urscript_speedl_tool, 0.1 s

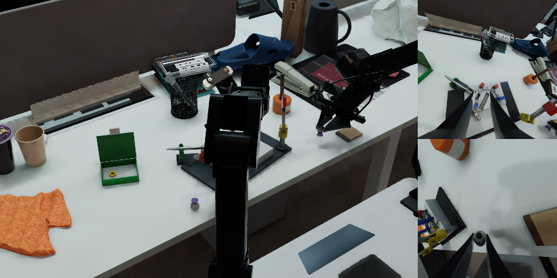R 308 867 1205, -51 85 12, 86 50 7, 20. L 33 751 1117, -36 56 75, 81 -21 55, 27. Camera 918, 0 60 80, 100 0 0

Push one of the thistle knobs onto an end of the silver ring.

speedl(in_tool([0.036, 0.031, 0.006, -0.60, -0.52, 1.33]), a=5) # right
rq_move(229) # right
speedl(in_tool([0.150, -0.095, -0.019, 0.29, -0.16, -1.45]), a=5) # left
rq_move(177) # left
